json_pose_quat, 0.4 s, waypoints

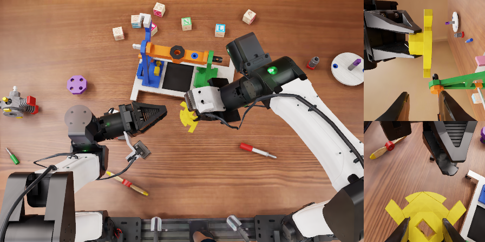R 268 3 204, -10 71 -70, 95 27 14, 28. L 277 87 192, 26 -96 0, 13 4 -99, 28. Camera 37 35 886, 30 0 -95, -1 -100 -1
{"right": {"position": [0.268, 0.003, 0.204], "rotation": [0.267, -0.534, -0.750, -0.282], "gripper": 0.028}, "left": {"position": [0.277, 0.087, 0.192], "rotation": [0.142, -0.045, 0.707, -0.692], "gripper": 0.028}}

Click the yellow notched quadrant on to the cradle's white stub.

{"right": {"gripper": 0.015}, "left": {"position": [0.293, 0.041, 0.189], "rotation": [0.142, -0.051, 0.708, -0.690], "gripper": 0.029}}
